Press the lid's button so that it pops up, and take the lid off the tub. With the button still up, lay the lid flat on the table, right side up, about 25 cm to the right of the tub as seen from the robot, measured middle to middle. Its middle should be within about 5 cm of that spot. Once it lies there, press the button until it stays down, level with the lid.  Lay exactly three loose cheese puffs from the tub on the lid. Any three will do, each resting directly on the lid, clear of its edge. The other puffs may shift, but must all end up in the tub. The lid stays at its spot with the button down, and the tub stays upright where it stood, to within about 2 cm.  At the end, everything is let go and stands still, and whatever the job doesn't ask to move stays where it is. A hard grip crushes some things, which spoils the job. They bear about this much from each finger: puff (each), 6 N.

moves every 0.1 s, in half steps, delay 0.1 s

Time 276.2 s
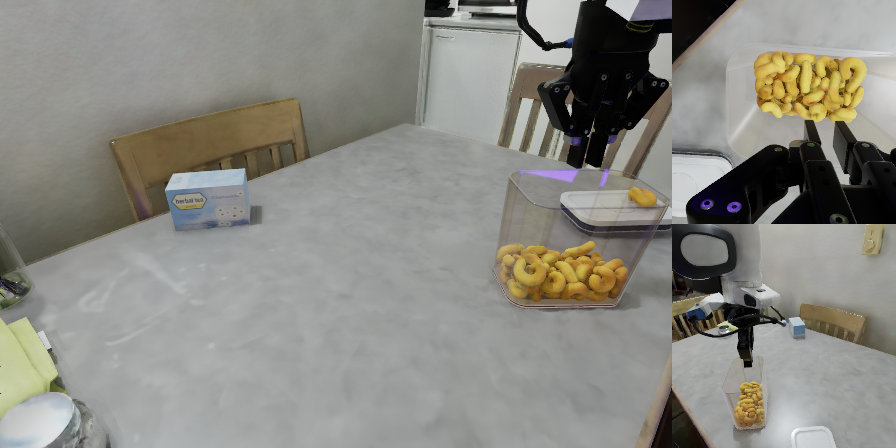C531 R571549362502600491400501495018e624421282

R507492476
R507492478
R507492478
R505492480
R503492484
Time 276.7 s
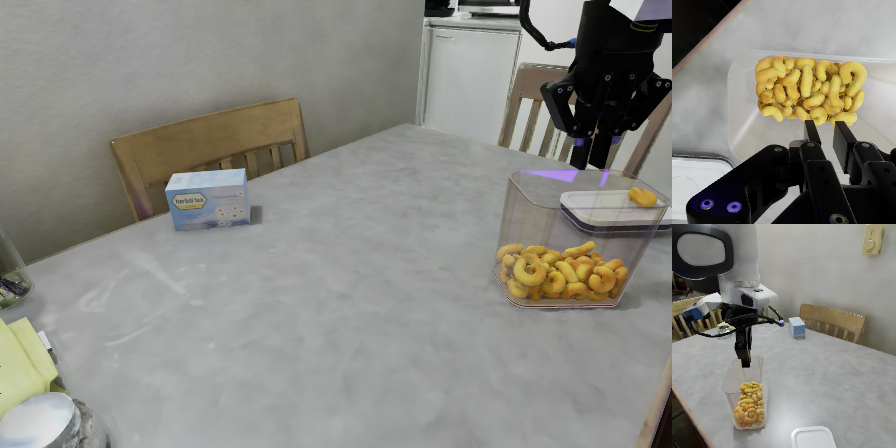C531 R572548361502600491400501496018e624420281

R502494492
hold
hold
hold
R498504502
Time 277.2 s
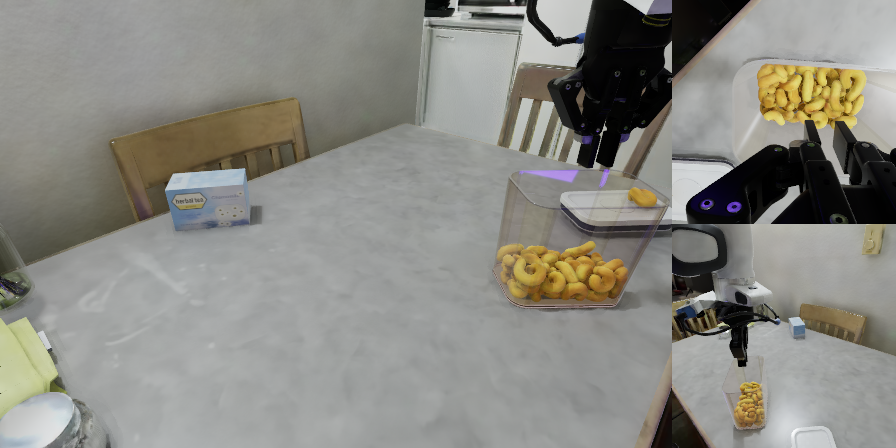C531 R572547359502600492400502496018e626420278

R496504500
R496504500
R498504500
R498504502
R500504502
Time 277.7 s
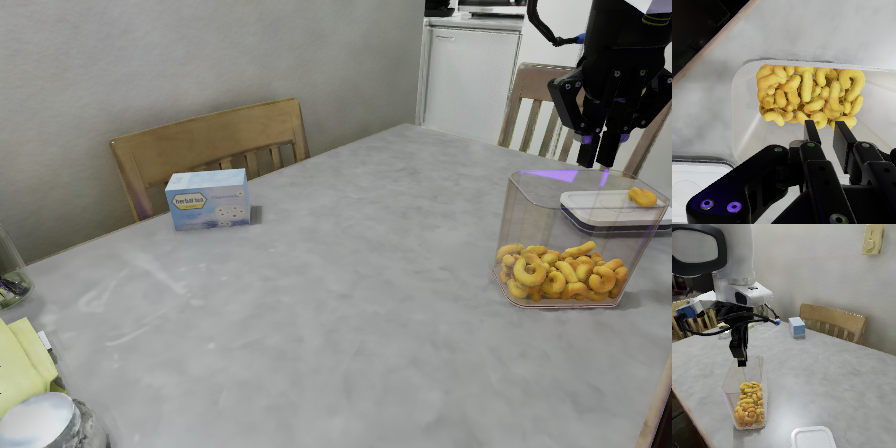C531 R572547359501600492400501497018e626420278

R500504502
hold
hold
R498498504
R498498504
R498498504
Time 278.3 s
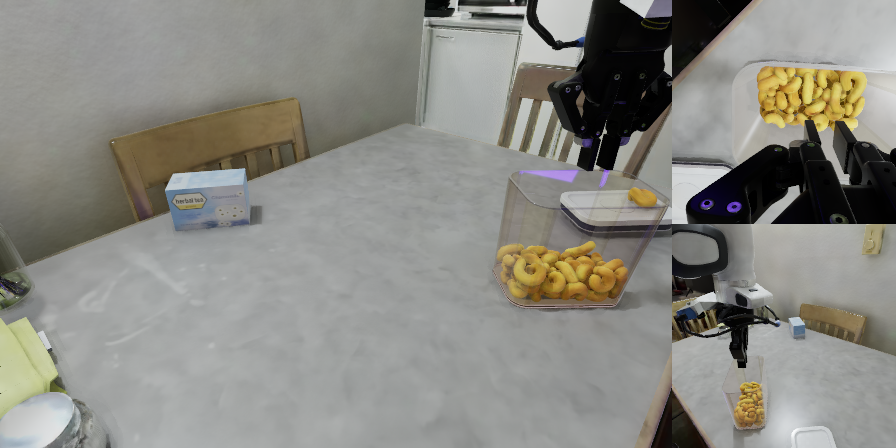C531 R572548359502600491400501497018e625420279

R498498504
hold
hold
hold
hold
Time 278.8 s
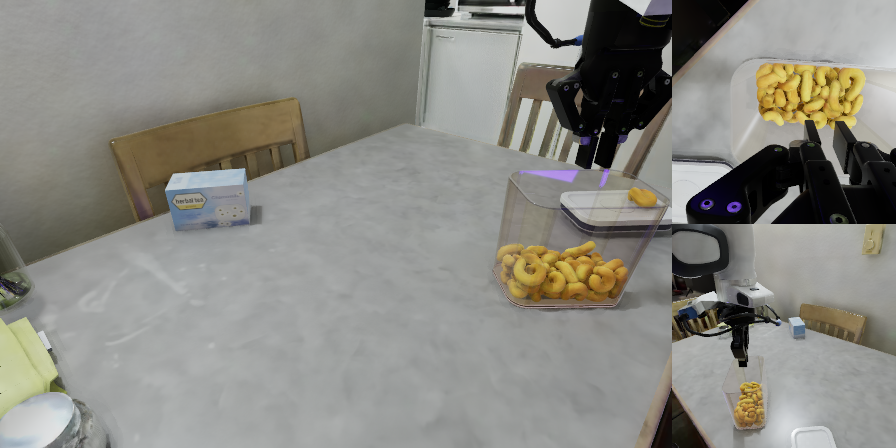C531 R572548359501600491400501496018e625420280

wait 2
R498528498502508498500
R496558498504514496500
R496586498504514496500
R496606496506512498500
R498592496506508498500
R502588494506506498500
R502576496506504498500
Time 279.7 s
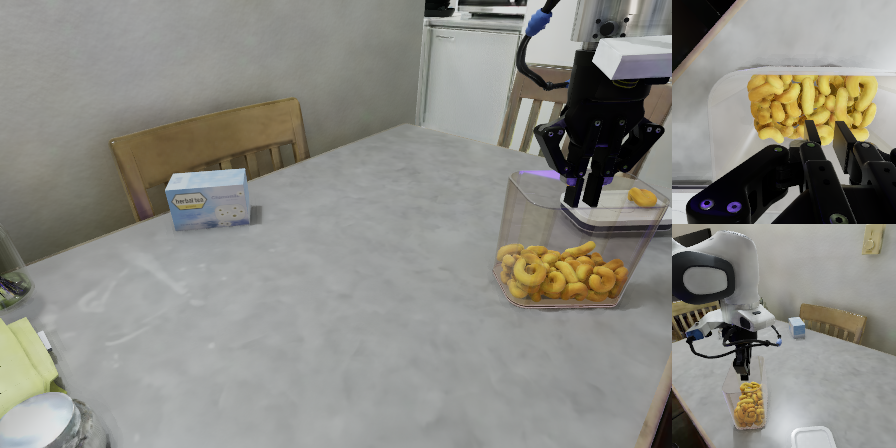C531 R572561359501599490400502502018e621423287

R502570496508504498500
R502550496508502498500
R502544496508502496500
R502538498508500496500
R502534498508500496500
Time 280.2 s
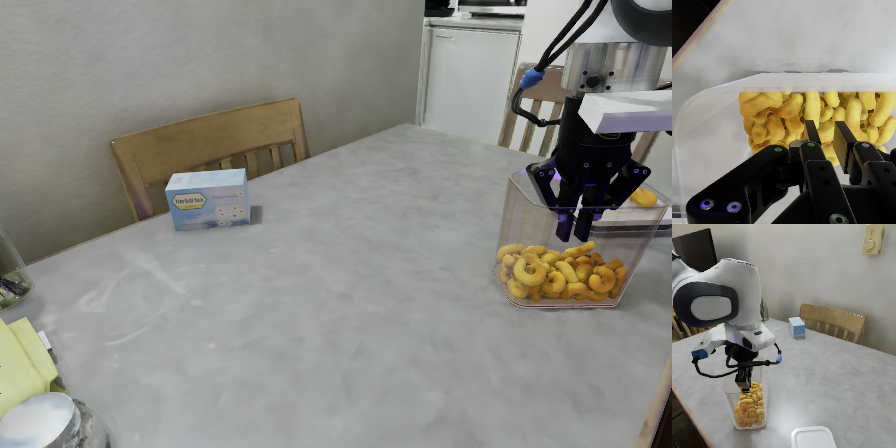C531 R572572358501599489400502503018e618426294

R502532498508500498500
R502530498508500498500
R502526498508500498500
R502524496508500498500
R502524496508500498500
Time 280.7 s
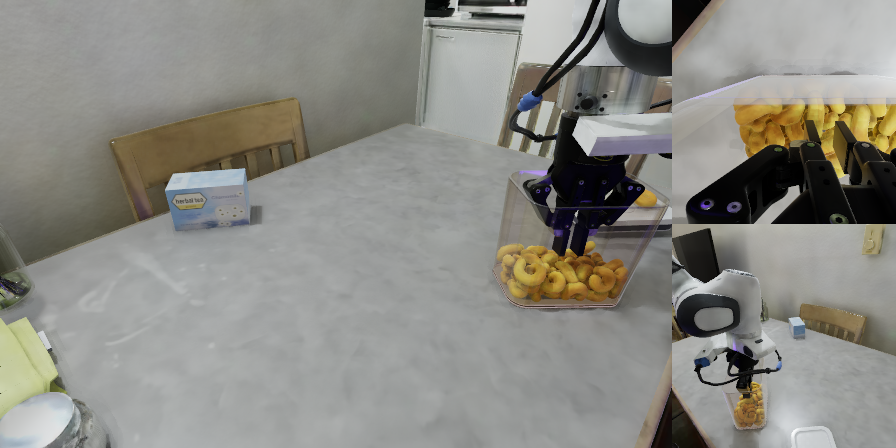C531 R572577358501599489400502503018e616428297

R502520496508500498500
R502516498508500498500
R502510498508500496500
R502504498508500496500
R502502498508500498500
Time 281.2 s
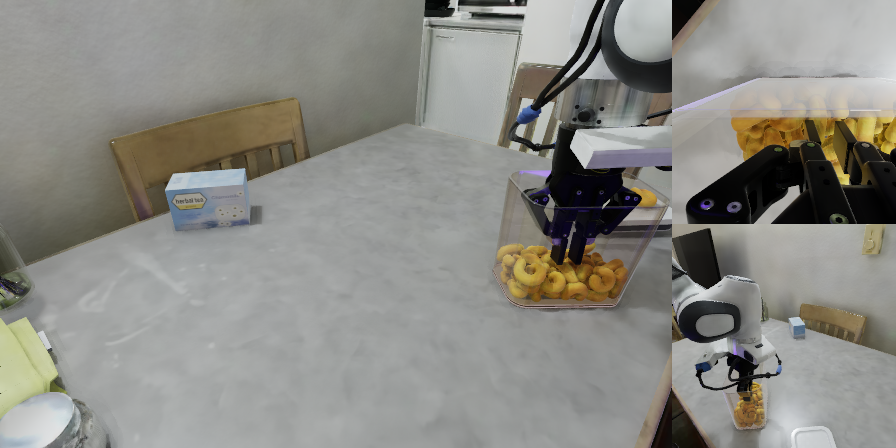C531 R572580357501599489400502503018e615429299

R502502498508500498500
R502502498508500498500
R502502496506500498500
R504504496
R506504498504502498500
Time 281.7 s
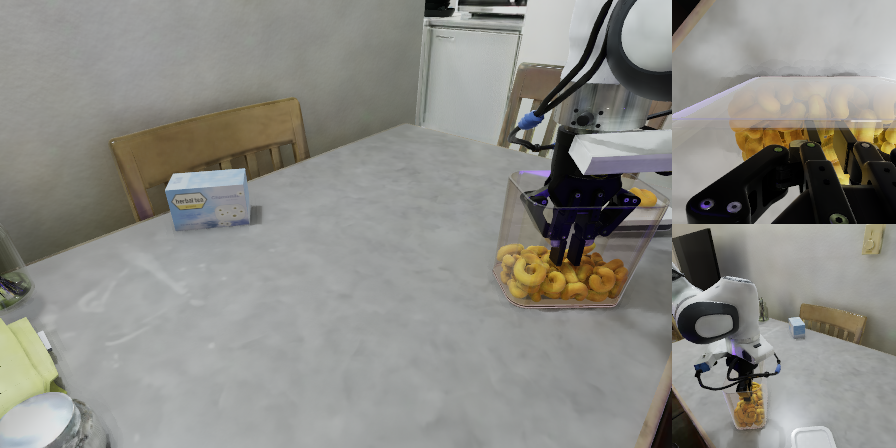C531 R572581357502600491400502503018e615429299

R506506502
R506506502
R504506502
R504506500
R502506502
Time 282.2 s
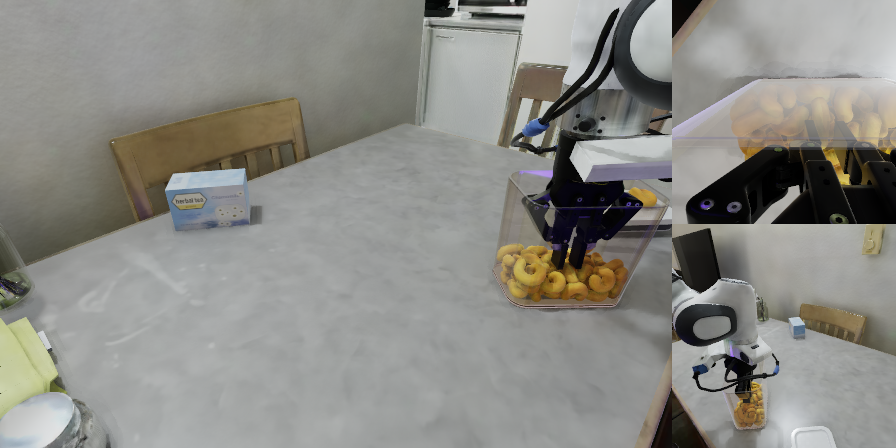C531 R572582357503600493400503504018e615429298

R502504502
R500504502500500500495
R500504502500500500495
hold
hold
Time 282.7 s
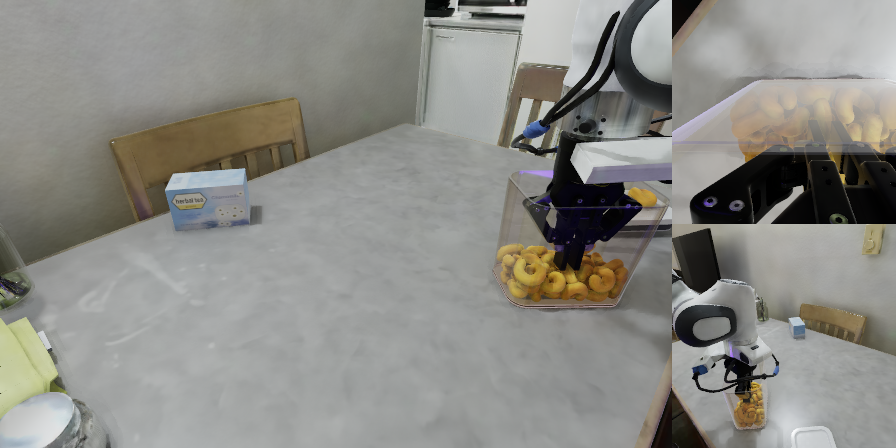C531 R572582357503600493400503504013e615430299

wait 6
R500504502
R500508502
R500512500
R500516500
R500514500
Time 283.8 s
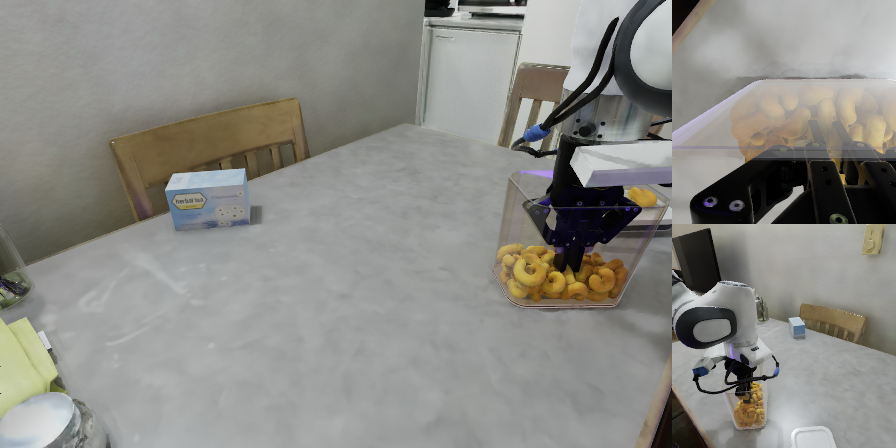C531 R573583357503600493400503504013e614430299

R502514498
R502514498
R502514498
R502514498
R502514498
R502514498
R502514498
R500500500
R500486502
R500464502
R500442502
R502418500
R504402498
R504388496
